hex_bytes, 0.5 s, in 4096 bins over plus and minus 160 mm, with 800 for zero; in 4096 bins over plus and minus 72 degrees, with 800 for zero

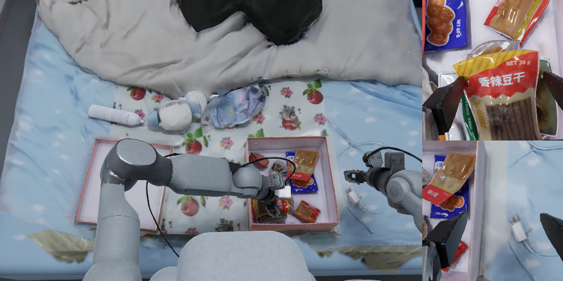R 458 1152 388, -3 91 42, 100 0 6, 76. L 231 1293 327, 45 89 1, 2 0 -100, 77. Camera 1365, -1 92 40, 100 1 0

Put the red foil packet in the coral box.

70B6417DE8617F372F3C688A7F96457FE7FD7FE397
